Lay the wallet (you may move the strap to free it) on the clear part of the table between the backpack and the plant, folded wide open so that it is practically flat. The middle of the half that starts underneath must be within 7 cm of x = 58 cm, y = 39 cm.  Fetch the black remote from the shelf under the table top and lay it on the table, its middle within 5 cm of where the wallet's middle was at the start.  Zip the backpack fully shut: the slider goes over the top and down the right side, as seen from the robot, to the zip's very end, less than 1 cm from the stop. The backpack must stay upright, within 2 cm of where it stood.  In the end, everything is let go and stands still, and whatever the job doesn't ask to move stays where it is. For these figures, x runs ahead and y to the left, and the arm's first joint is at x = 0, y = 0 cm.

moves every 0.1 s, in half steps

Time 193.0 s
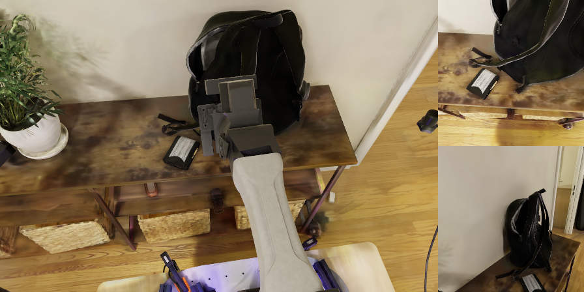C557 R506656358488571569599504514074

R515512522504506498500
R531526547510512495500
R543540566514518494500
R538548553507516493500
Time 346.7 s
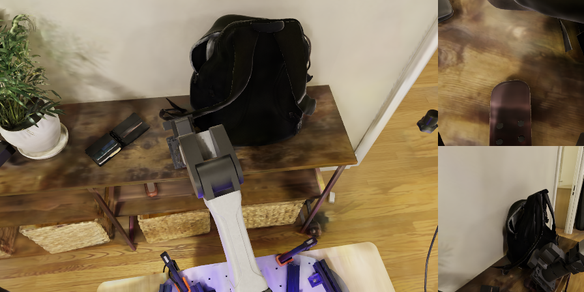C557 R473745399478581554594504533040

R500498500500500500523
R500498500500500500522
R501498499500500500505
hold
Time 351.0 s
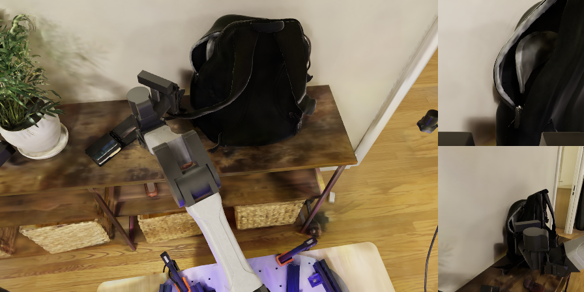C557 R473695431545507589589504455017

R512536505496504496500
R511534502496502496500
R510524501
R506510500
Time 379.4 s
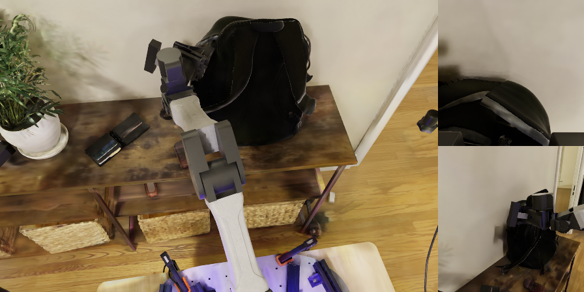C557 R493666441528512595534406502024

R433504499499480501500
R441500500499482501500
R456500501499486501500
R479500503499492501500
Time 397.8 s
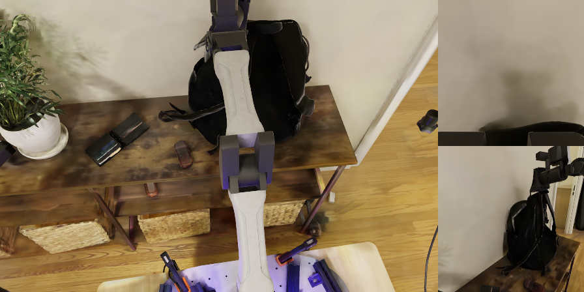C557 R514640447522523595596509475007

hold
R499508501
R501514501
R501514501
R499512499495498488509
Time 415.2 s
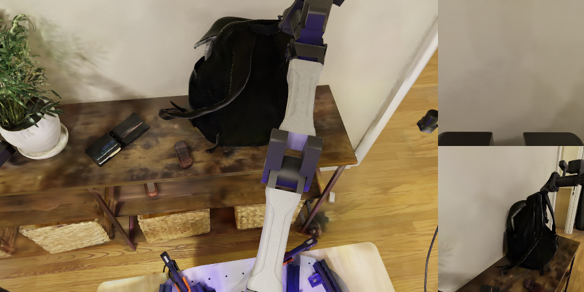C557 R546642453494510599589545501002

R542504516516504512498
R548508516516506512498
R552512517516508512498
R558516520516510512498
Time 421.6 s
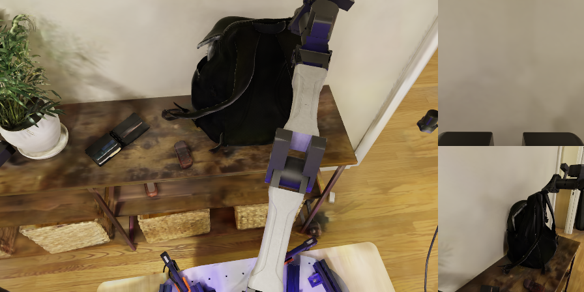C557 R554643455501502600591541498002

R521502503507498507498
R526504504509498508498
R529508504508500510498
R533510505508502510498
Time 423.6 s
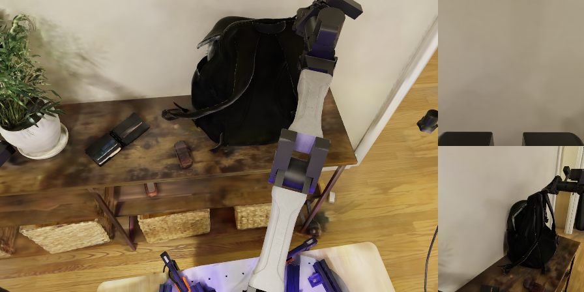C557 R557644457497495600585553505002

R521518500497508500498
R526522501497508503498
R528526501498508509498
R530530503498506514498
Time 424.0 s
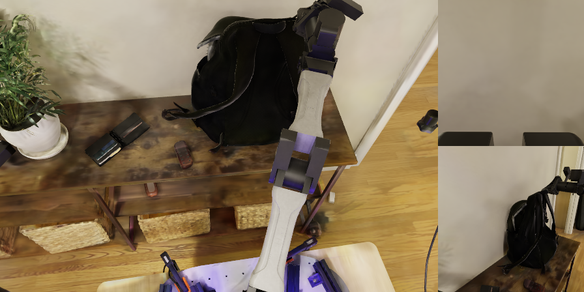C557 R557644457498493600584553505002

R533536503498506517498
R536540502497506519498
R538546502495508520498
R541550502494508519498
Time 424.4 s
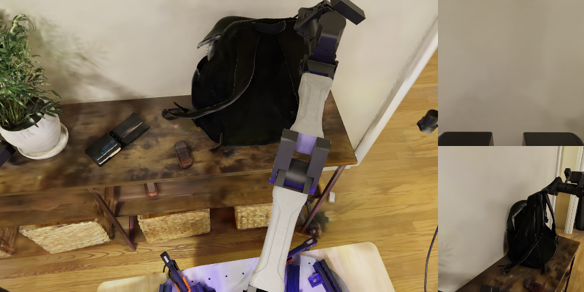C557 R558644457498489599580560508002

R544554502491510519498
R547560502488510519498
R550566502485512519498
R551570500484512521498
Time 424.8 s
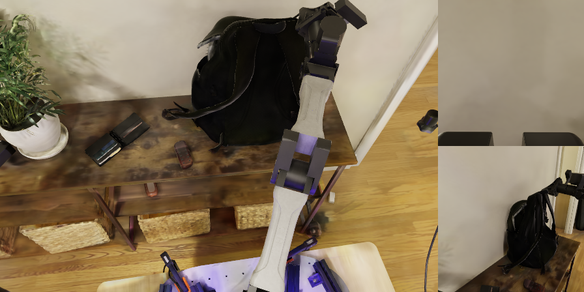C557 R559645458499486599575565510002

R552576501483514519498
R555580501481514521498
R547578502481512521500
R513556504486504522500
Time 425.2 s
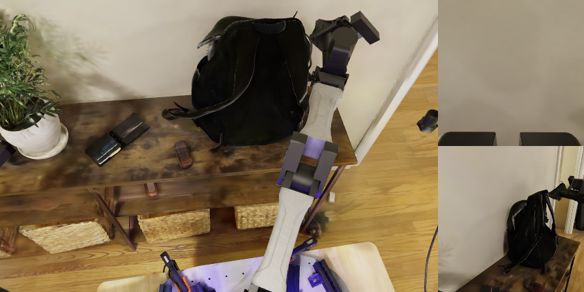C557 R572653457510490599572570500000

R476534508491496522500
R455522511493492520500
R452520511494490519500
R452522511494490516500
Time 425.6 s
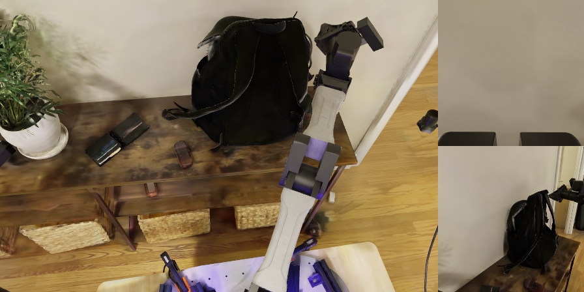C557 R576656456514491599567574497000

R457526512494490516500
R460530512494492519500
R460526512494492516500
R457514509496490513500
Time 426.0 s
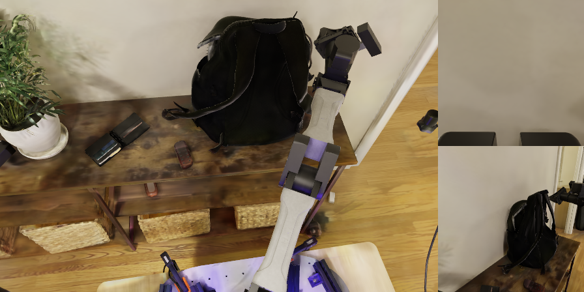C557 R577661457516494598562578495000

R455502508498490509500
R455498508497490506500
R455498508497490506500
R455496508497488506500
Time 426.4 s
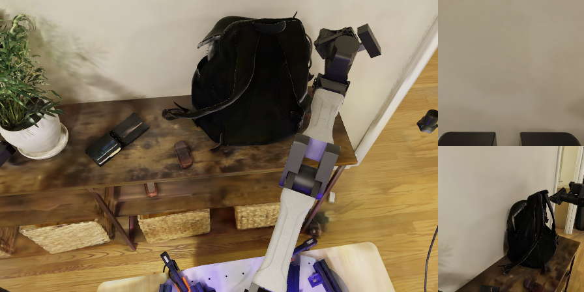C557 R577661457516494598561579495000

R456496507499490504500
R461496505497490503500
R470498503497492500500
R486486501
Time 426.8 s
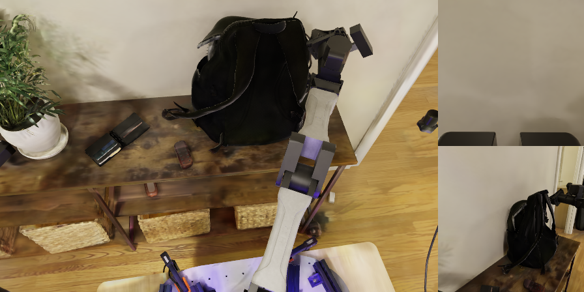C557 R572663458514495599559580496000

R500484497
R507484495
R507482495
R503480497
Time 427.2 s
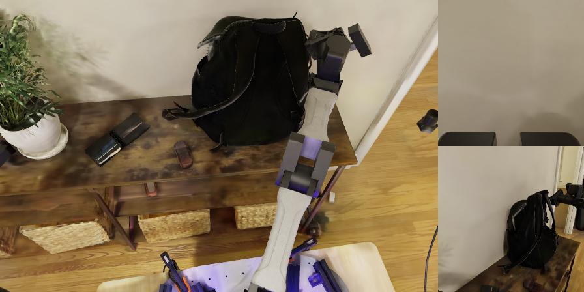C557 R570664458512497599559580496000

R503478497
R504480498
R504482498
R504484498
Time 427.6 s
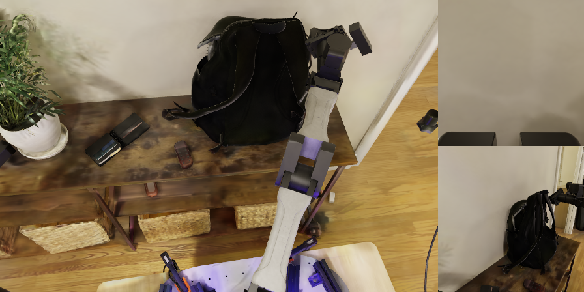C557 R570662458512496599560580497000

R504494498
R504498498
R504498498
R504498498
hold
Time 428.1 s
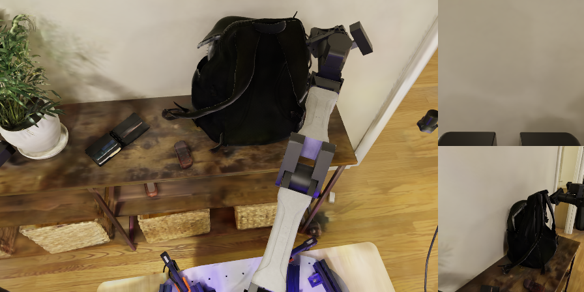C557 R571662458512496599560580497000

hold
hold
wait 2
R495482485500498492514
R491466471498496482510
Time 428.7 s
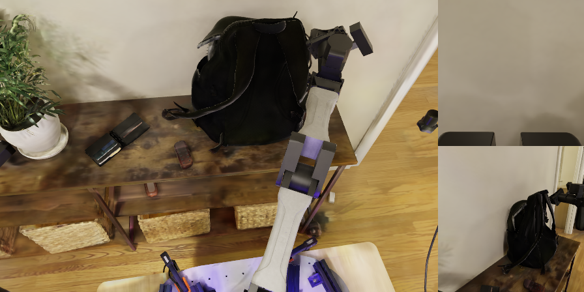C557 R571662458512497599560580496000

R484448458499494475515
R479416457507492466500
R468406461512492463506
R459414465512492460500
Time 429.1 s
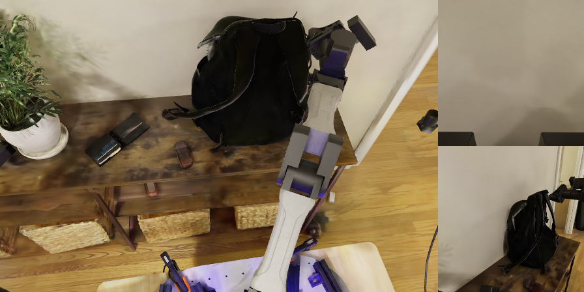C557 R568656450508501600570571493016

R465446479511494470500
R464466484507494474500
R457480488503494476500
R453488487500494476500
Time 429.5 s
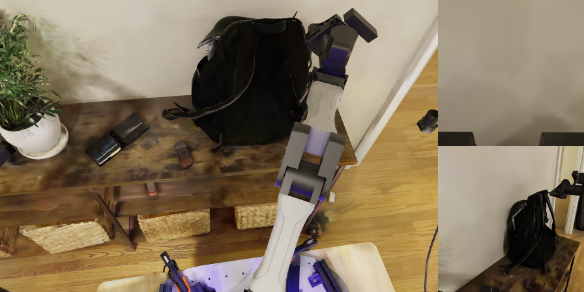C557 R565651447507500600578562495016

R459482492503494481500
R464472492506494484506
R470470492508496485506
R471474490505496486500
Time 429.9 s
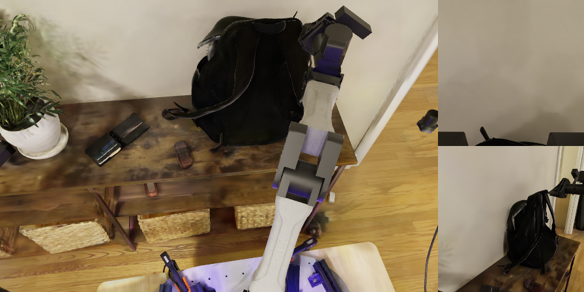C557 R562649445505500600582557496022

R470474492506496487500
R467474495506496487500
R466476493505496488500
R470478495505496488500
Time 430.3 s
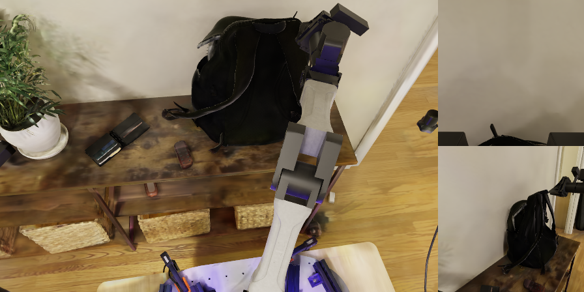C557 R559647444503500600585552497022

R476482497505496491500
R480486498505498494500
R484492499
R484492499
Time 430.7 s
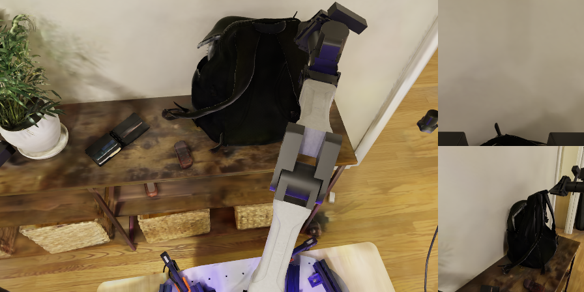C557 R559646443503500600586550497022

R483490501
R483488501
R486488501
R490488502
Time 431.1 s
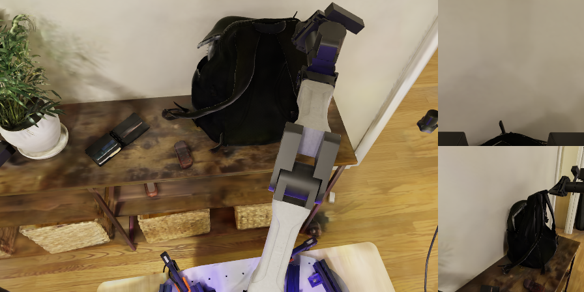C557 R557646443502500600587550498022

R497488500
R503492500
R504498498
R503502500
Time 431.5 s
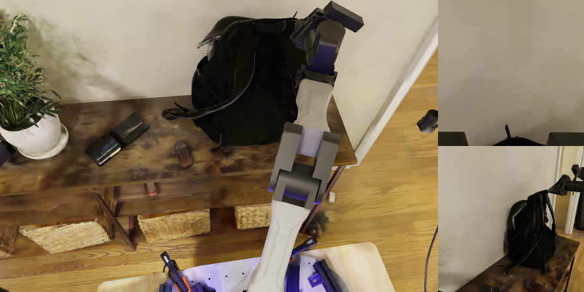C557 R556644443501497600587549500022

R503506500
R503506500
R503506500
R503506500
R503506500
R503504500
R503504500
R503504500
R501504501
R501504501
R500504500
R500504500
hold
R502500513496500499500
R504498525494500495500
R503494538491500492506
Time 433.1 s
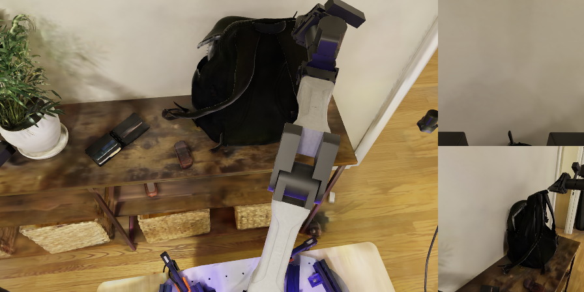C557 R556641444501497600587548500022

R505512545488500492506
R502558540481500497500
R499600540473500503500
R495616541472500504500
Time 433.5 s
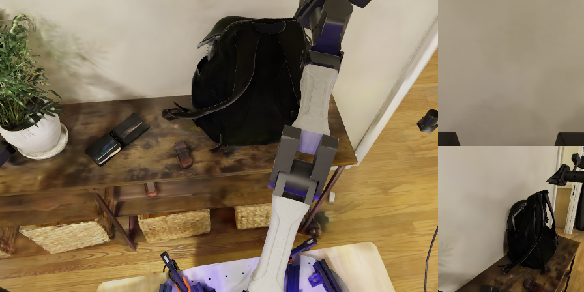C557 R557631448501493600590543502028

R496602537476500506500
R495586533480502504500
R495570530485502502500
R496560529487502502500
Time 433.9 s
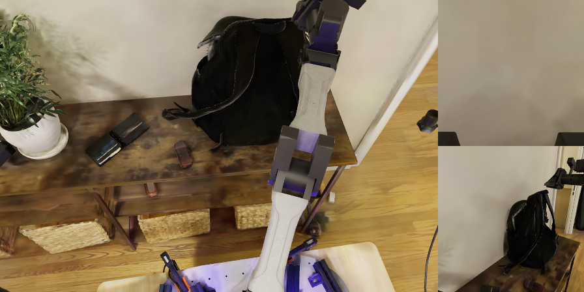C557 R556635450501497600590544501028

R497564530489502503495
R497572533486502504495
R499578531486502504500
R499580526485502505500
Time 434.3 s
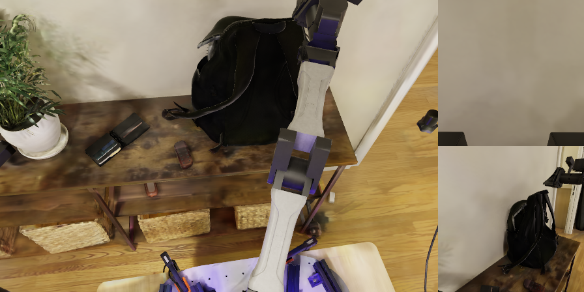C557 R556634453500495600590543502022

R498580520483502504500
R498572520486502504500
R500568518486502504500
R498568517488502505500
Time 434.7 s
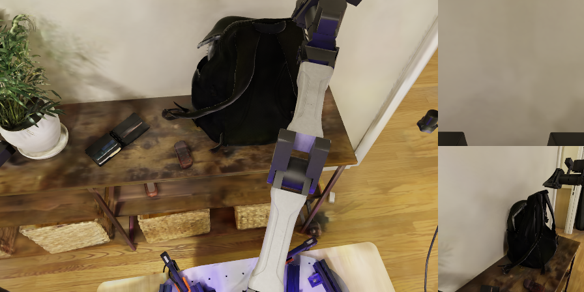C557 R556635453501496600590543501022

R498566514486502504500
R499552510489502503500
R500530506493502502500
R501506501
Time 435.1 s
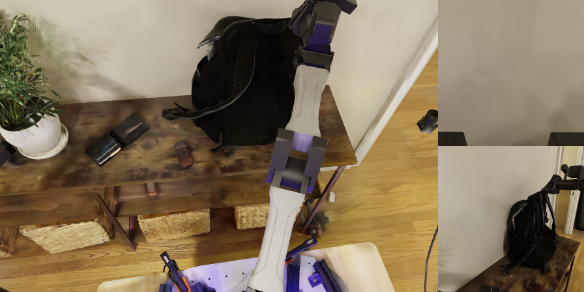C557 R555645455501503600589545497023

R501492499
R501492499
R501492499
R501492499
R501492499
R501492499
R501492499
R501492499
R501494499
R501494499
R500494500
R500494500
R500494500
R501494499
R500494500
R500494500
R500496500500500500495
R501500499500500500495
R500504500499500501478
